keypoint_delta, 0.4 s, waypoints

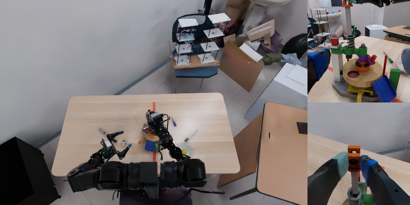R -41 938 498, -41 16 90, 91 1 42, 16. L -178 1002 370, 81 -19 55, 56 -1 -83, 83. Camera 1224, -2 86 52, 100 2 0

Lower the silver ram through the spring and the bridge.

R501497500514491508486491495 L500500500503500496498500504
